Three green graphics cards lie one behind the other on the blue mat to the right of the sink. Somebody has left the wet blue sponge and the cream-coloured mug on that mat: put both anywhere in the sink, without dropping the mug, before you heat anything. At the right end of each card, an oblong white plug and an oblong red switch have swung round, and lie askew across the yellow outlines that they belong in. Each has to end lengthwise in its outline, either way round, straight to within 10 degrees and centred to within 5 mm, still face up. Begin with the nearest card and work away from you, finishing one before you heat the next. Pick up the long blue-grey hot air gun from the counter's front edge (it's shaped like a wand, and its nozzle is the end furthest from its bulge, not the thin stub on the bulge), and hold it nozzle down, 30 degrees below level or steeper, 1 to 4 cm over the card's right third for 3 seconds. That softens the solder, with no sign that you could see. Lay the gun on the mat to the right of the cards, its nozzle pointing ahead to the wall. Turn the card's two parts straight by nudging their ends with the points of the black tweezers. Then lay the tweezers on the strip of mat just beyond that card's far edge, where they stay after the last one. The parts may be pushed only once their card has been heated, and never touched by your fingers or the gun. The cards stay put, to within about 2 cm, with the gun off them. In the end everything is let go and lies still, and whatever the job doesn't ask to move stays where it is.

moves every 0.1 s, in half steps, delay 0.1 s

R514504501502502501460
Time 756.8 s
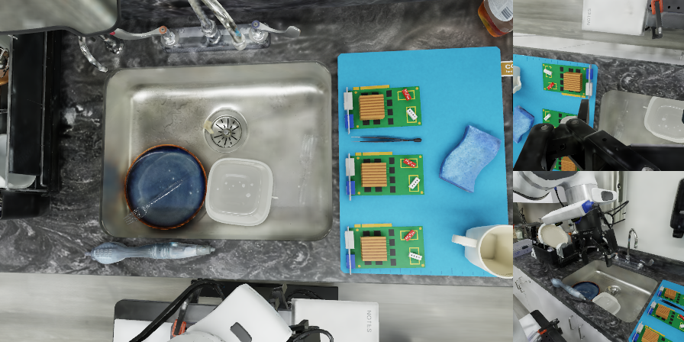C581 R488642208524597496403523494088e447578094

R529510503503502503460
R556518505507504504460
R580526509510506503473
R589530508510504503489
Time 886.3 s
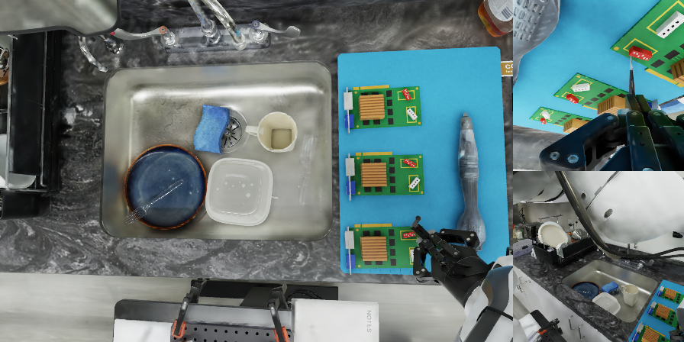C581 R550699238463577553418500442004e485577169

R500500497
R500498497
hold
hold
hold
hold
R500498497
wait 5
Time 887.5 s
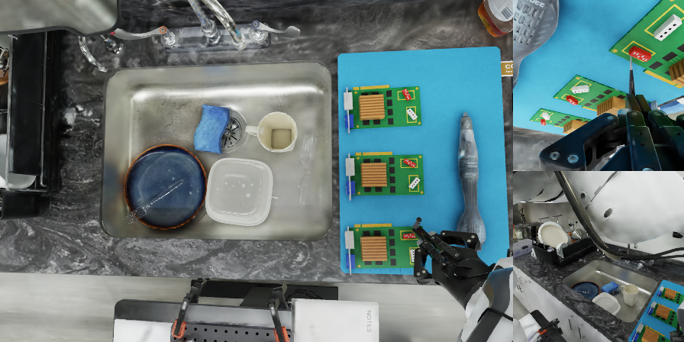C581 R550699237463577552418500443004e485577169

R499496502
R499492504
R498488506
R496482507
R496478507
R496476505
R500474503
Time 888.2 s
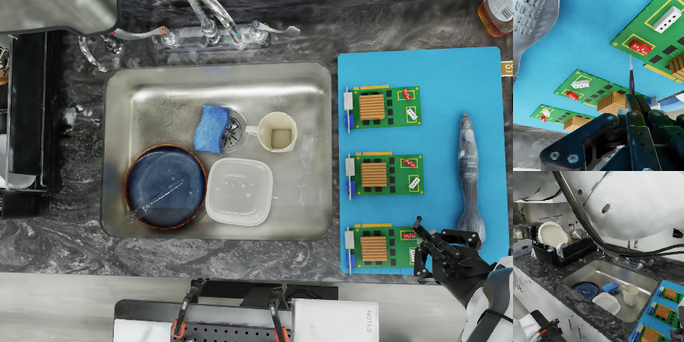C581 R550697238463577552418500443004e484576168

R502476501
R502482501500498497496
R502488501497496495496
R499496504493490486496
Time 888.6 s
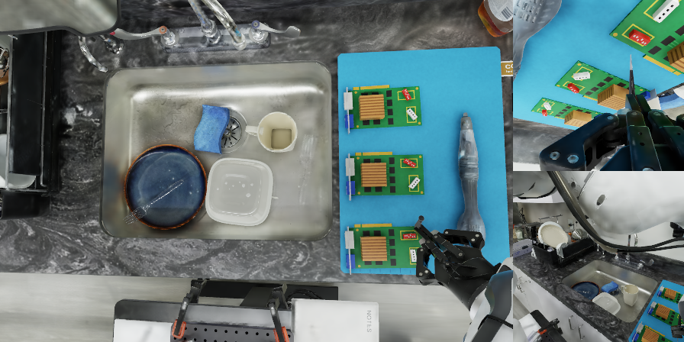C581 R550694238463577552418500442004e483575167

R496500507489486478496
R498506512485480467496
R496510515483476460496
R490512512483474458496
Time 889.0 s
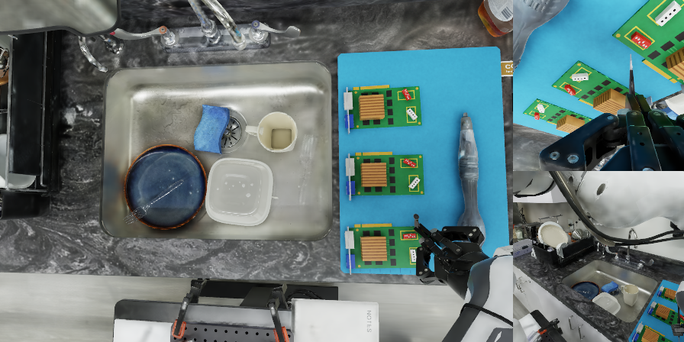C581 R550694239467583544424504435004e480574167

R485514511483474458496
R484514507483474458496
R484514507483474458496
R484512507483474458496
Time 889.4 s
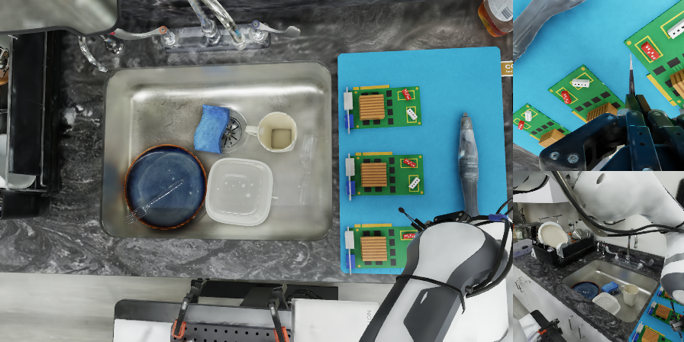C581 R550696240480593531436511424004e476572167

R485512509485472459496
R484512510485472459496
R484512510485472459496
R482512509483472460496
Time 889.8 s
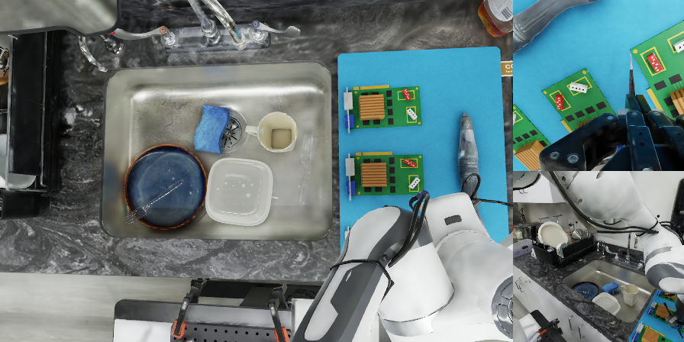C581 R549697242497598519450515414004e472571167

R482512509483472460496
R482512509485470462496
R485510509486470460496
R485510509485470462496
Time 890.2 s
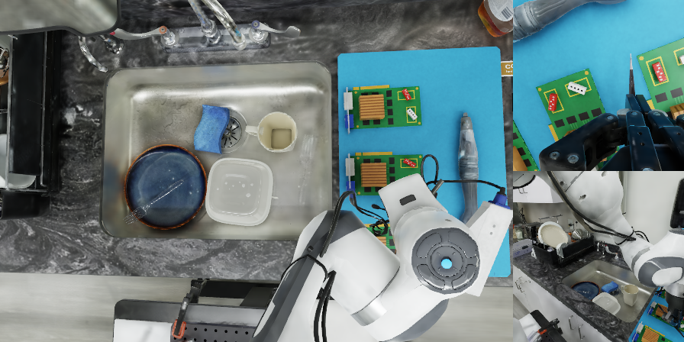C581 R547699243516598509467514407004e469570168

R484510507485470462496
R482510509486470463496
R483512512485470464496
R483516512485470464496
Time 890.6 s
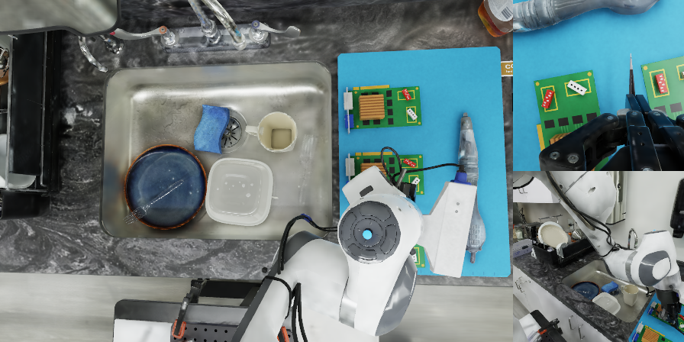C581 R547700244536593502483509402004e467570169

R486520514484470466496
R487536513486476473496
R491548511490482481496
R497554510490486487496
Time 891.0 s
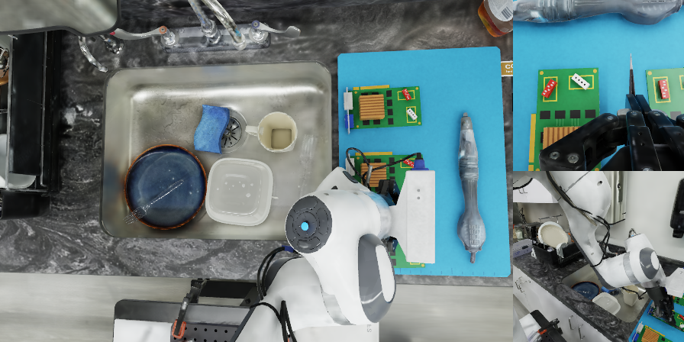C581 R544701245552585502497504400004e465570170

R501546508492490494496
R502542510495492496496
R505536512497494497496
R506534515
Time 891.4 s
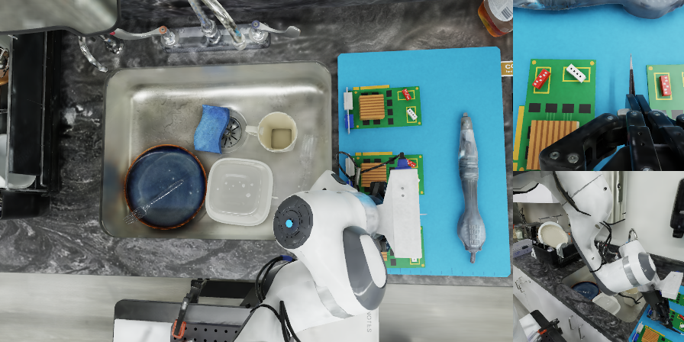C581 R543705244556583501501501400004e464572174

R507536516
R506538518
R506534518
R506530518
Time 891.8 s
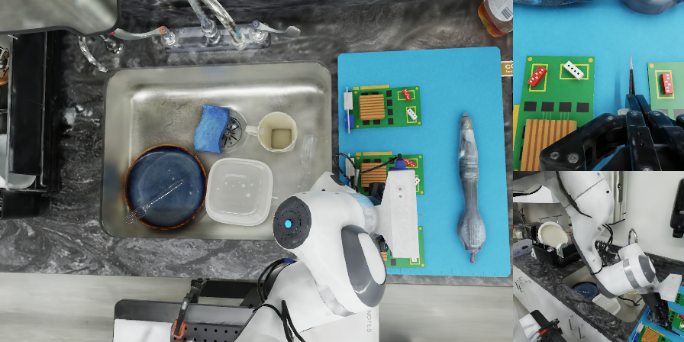C581 R543708244556583501501500400004e464573176

R506528518
R506524518
R507522516
R507520516
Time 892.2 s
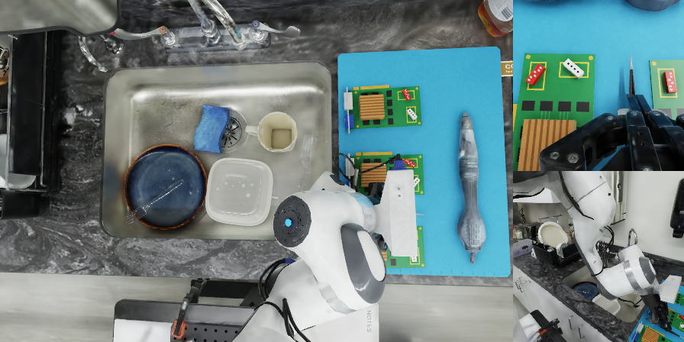C581 R543709244556583501501500400004e464574178

R507518516
R506518515
R506518515
R505518512
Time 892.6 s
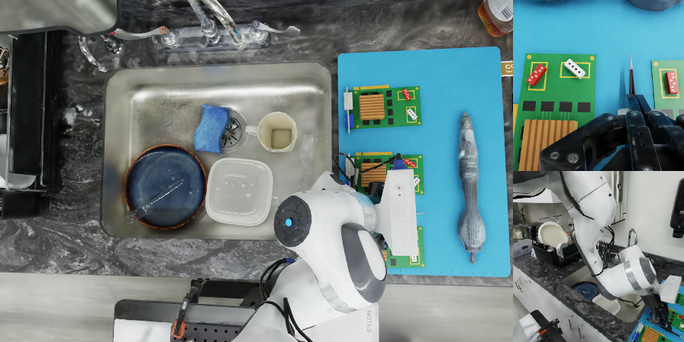C581 R543710245556583501502500400004e464574178

R505514509
R502508507
R502502504
hold
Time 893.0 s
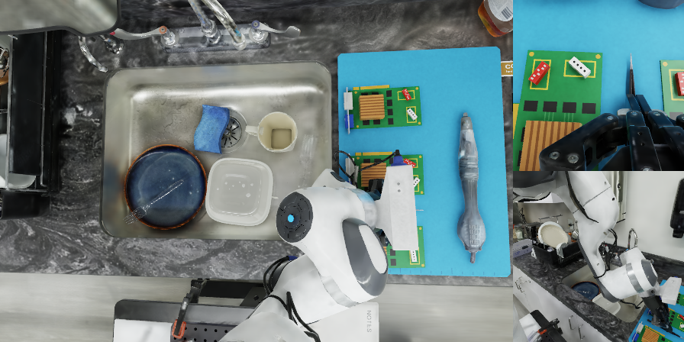C581 R544712246556583501503500400004e464576182

hold
R497496497
R497496497
R498496496
R498496496
R497496497
R497498497
R497498497
R497498497500500500516
R497498497500500500516
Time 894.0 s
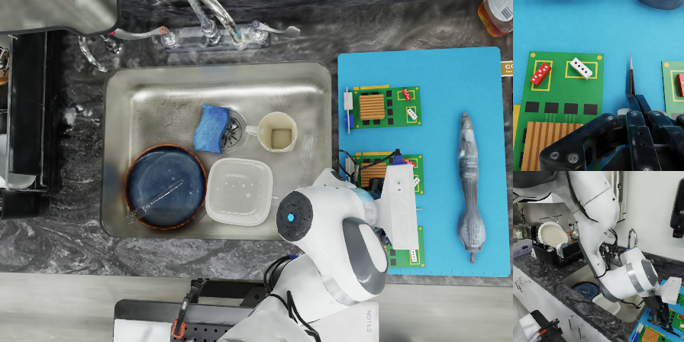C581 R544712247556582502503500400004e464576182

R497498497500500500516
R497498497500500500505
R497498497
R497498497
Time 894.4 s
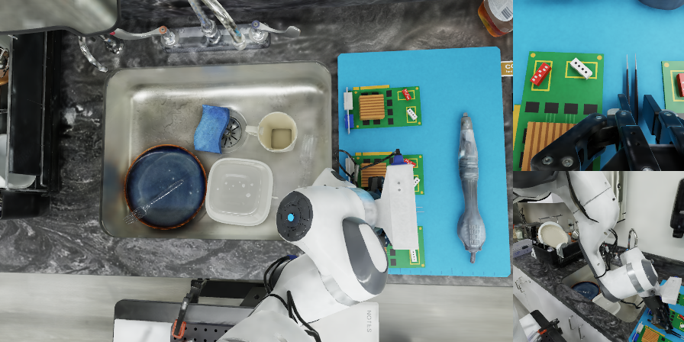C581 R544712247557582502503500400020e464576182

R497498497
R497498497
R497498497
R497498497
R497498497
R497498497
R497498497
R497498497
R498496499
R500498497
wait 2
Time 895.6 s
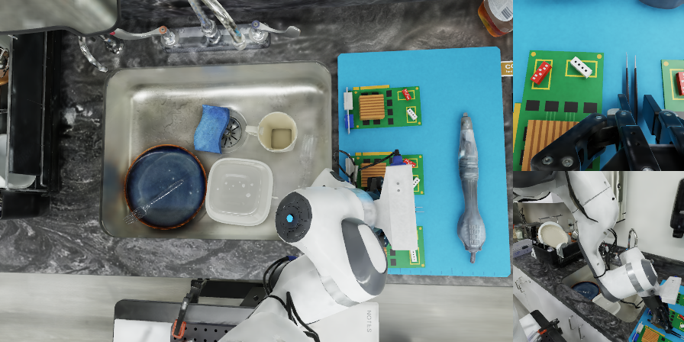C581 R544712247556583502503500400020e464576181

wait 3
R496486499
R490472500
R479446501502502501500
R466424500502504504500
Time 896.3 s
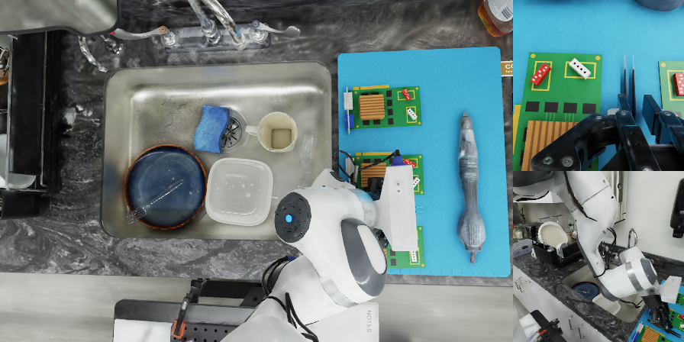C581 R544710246557582501502500400020e464575179

R470422501507510511500
R477428499510518516500
R499452502515526523500
R516476503518532525500
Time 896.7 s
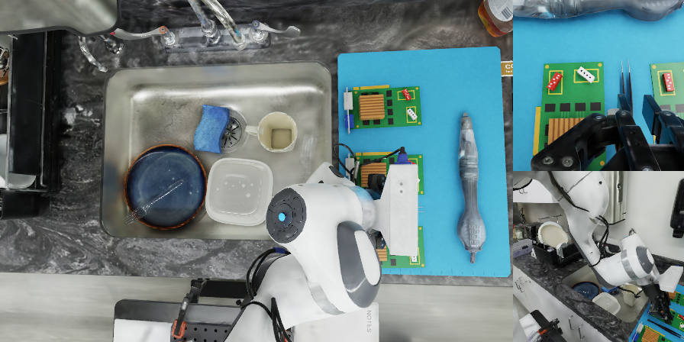C581 R541699247555584501495505400020e463570171

R531494507520536527500
R542500512521538525500
R549500522524538525500
R554500532524538525500
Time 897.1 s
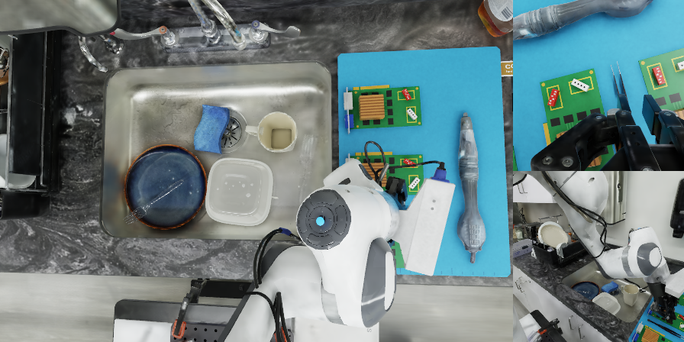C581 R544697245543590500473513405020e464569167

R557502534525538523500
R560508537523538522500
R563512537522540521500
R566516536521540522500
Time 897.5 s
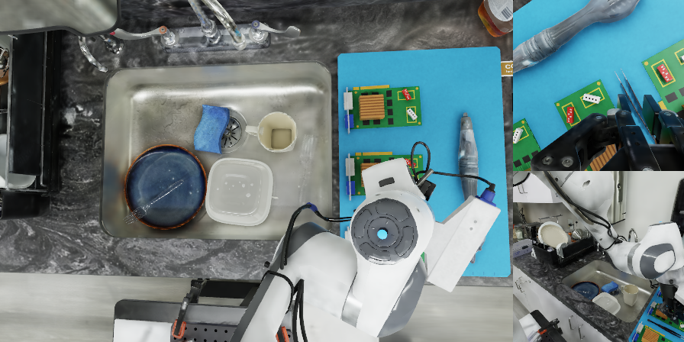C581 R549694246531595505451520415020e467570167

R566518536521540522500
R566518536521538522500
R566518536521538522500
R566518536522540523500
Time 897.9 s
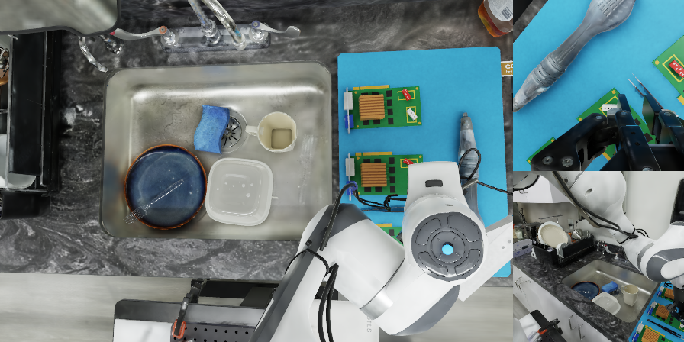C581 R555693248521597511431522431020e470571170

R566516536522540523500
R566518536522540523500
R566518536522540523500
R568520538524540525500
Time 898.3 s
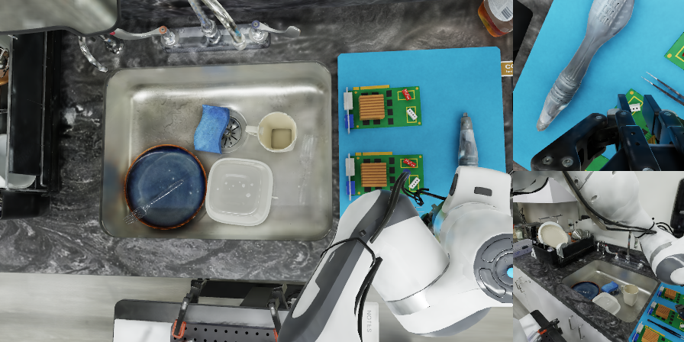C581 R561692249512598518415520451020e473573172

R568520538524540525500
R569520536524540525500
R566520536523540522500
R562522535522536521500
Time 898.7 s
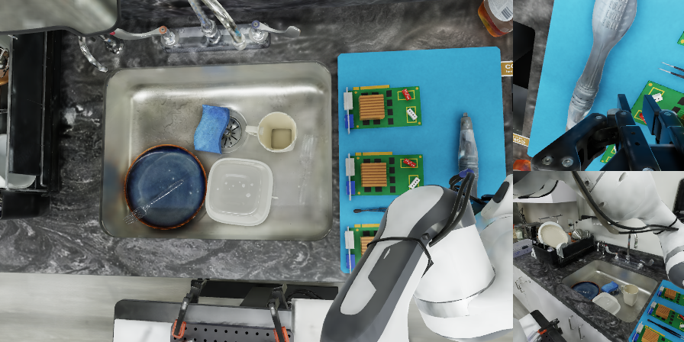C581 R567692251505596528405513471020e478575173

R554524535519532518500
R549524535516528516500
R546524533514526514500
R544524531513526513500
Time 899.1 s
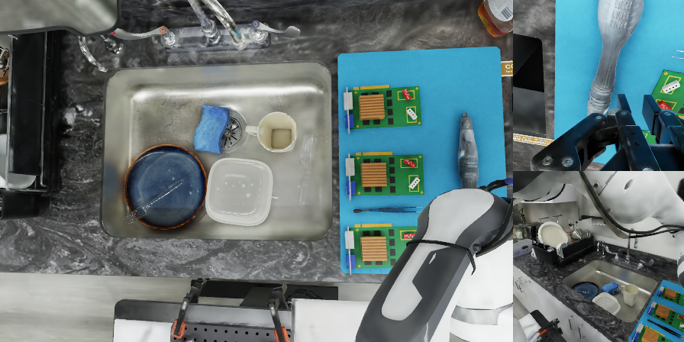C581 R572691252502594535401507486020e481577174

R541524529513522513500
R540524527511520512500
R540524527511518509500
R535524526509514508500
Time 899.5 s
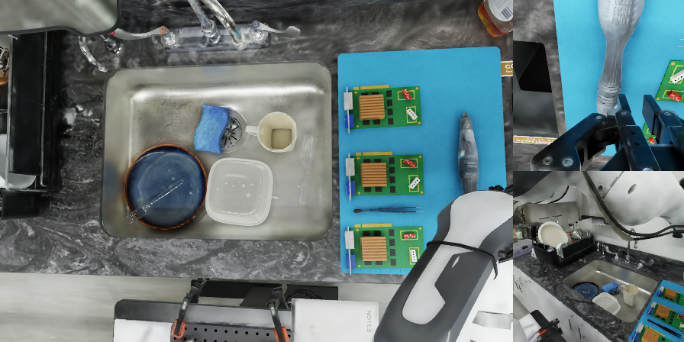C581 R575691253500592539400502495020e483578174

R531526525506510505500
R527526524505508504500
R527526524505506504500
R525526523503506503500
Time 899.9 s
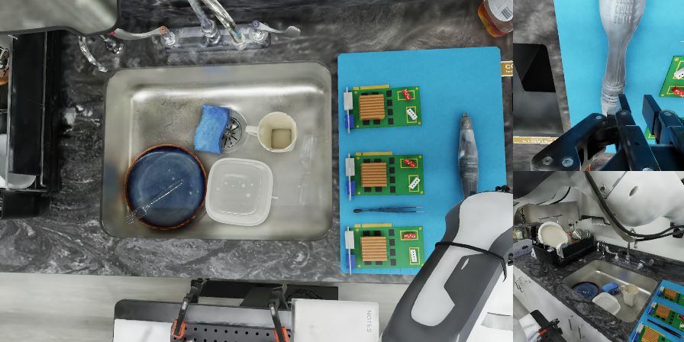C581 R576691253500591541400501498020e484579175

R525526523503506503500
R523526519
R520524514
R512516507
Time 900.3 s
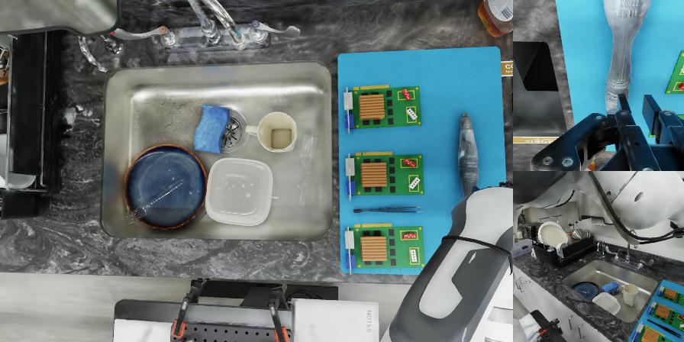C581 R578692255500591542400500500020e485580176

R506506502
hold
R496492499
R494492498
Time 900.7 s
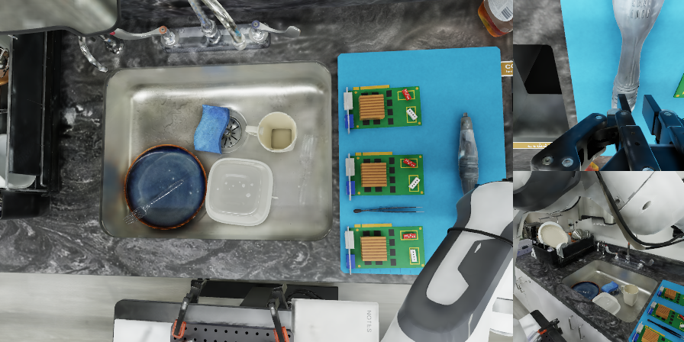C581 R579695257500591542400500501020e487582178

R493492496
R493494496
R493494496
R493494496
R493494496
R494494495
R492498494
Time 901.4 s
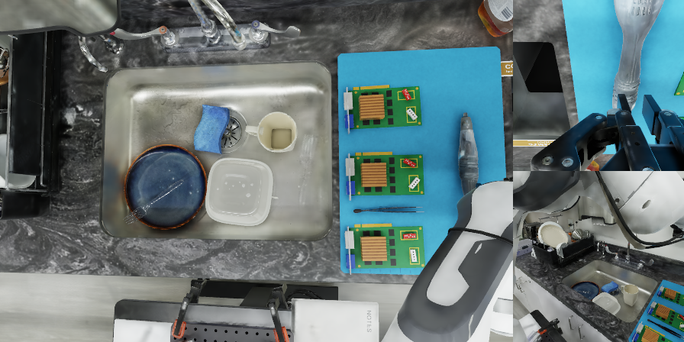C581 R580694257500591542400500501020e487582178

R492500494
R492502494
R495502496
hold
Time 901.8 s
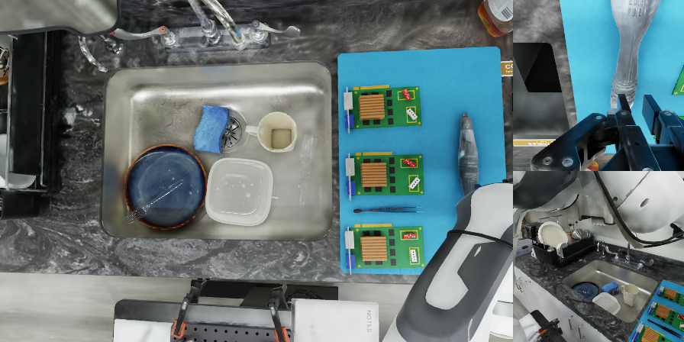C581 R579694256500591542400499501020e487582178

hold
hold
hold
R502512507501498498540
R501524514501498498540
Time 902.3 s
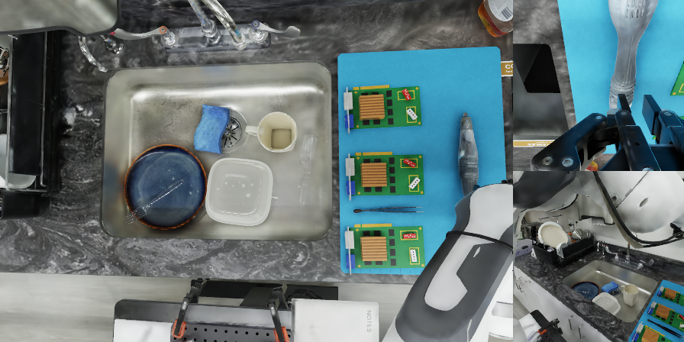C581 R578694256500591542400499501020e486581177

R502548525501498498539
R507564532501498498527
R515572533500498497515
R519574531
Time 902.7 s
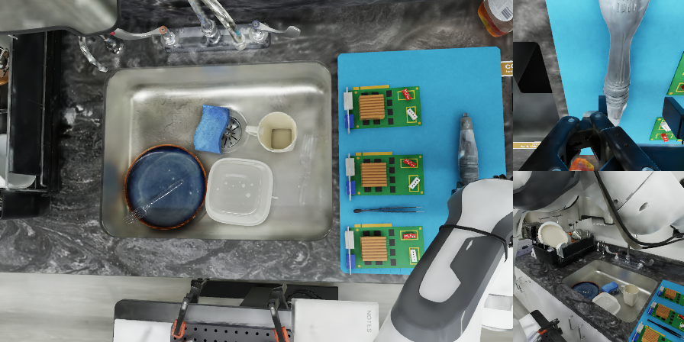C581 R576697258499591542400498501059e487582179

R526566529
R530554530501496496500
R531544528501496496500
R531538528504496495500
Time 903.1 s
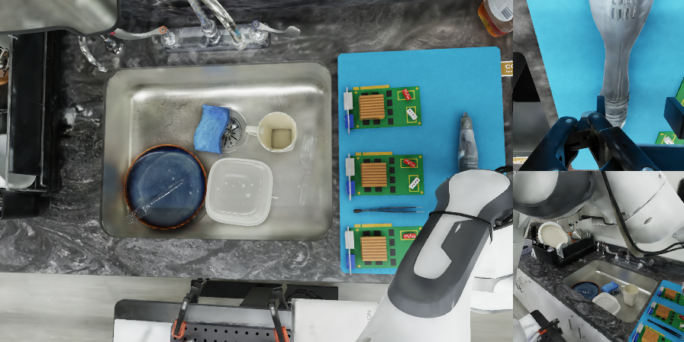C581 R575705260498591541400498501060e489585182

R531534525504496495500
R529534524504496495500
R531534523
R531536523
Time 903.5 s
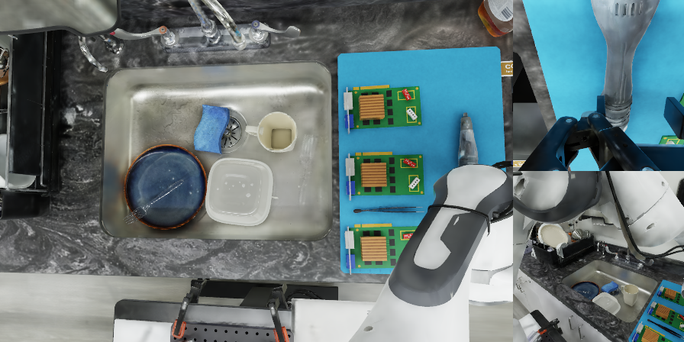C581 R575707262499591541400498501060e490587183

R530532520
R530528517
R529522516
R529520516
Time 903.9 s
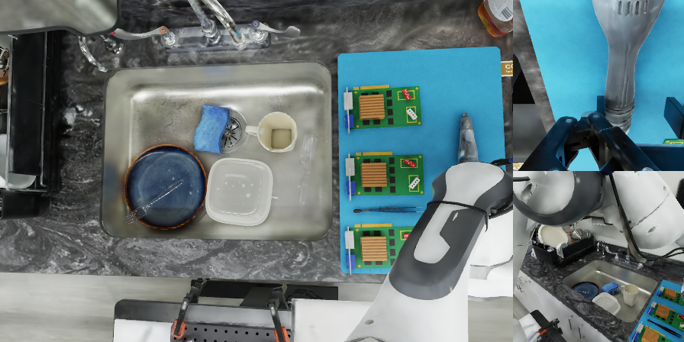C581 R575709263499591541400498501060e490589184

R525518513
R520514511
R512508507
R503500505
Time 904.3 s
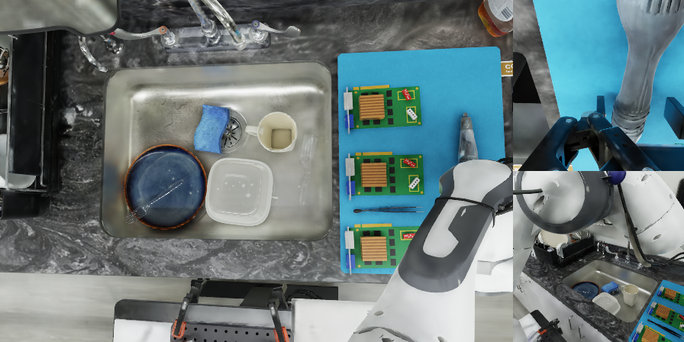C581 R578712264499591542400500499060e493591186

R499494502
R496492499
R495492496
R494494495
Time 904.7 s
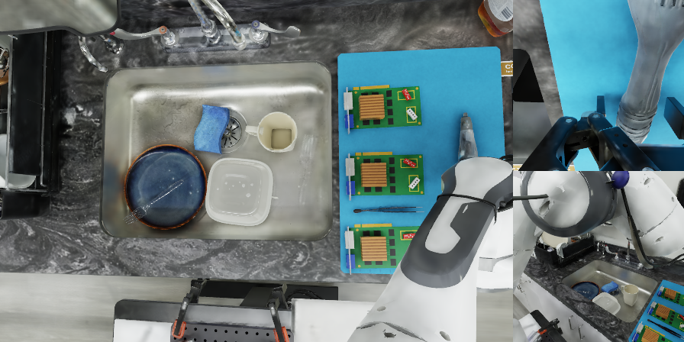C581 R579712265500590543400500499060e493592186

R494494495
R494494495
R494494495
R494494495
R494494495
R494496495
R494498495
R492500494
R494500495
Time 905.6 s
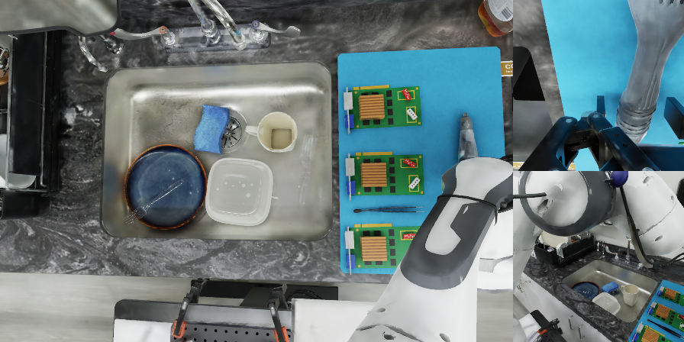C581 R579711265500590543400500499060e493592186

R495500496
hold
hold
hold
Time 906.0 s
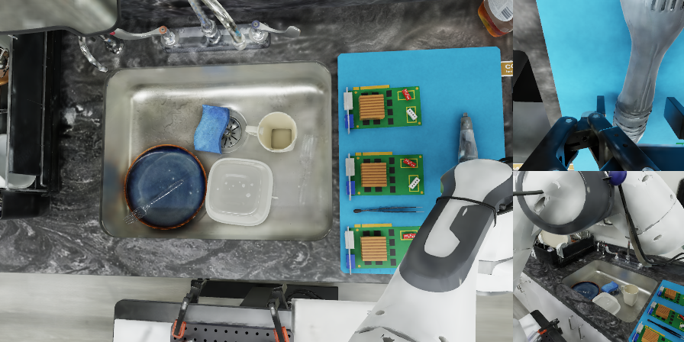C581 R579711265499590543400500499060e493591186

hold
R500502503500500500460
R500502503500500500460
R500502503500500500460
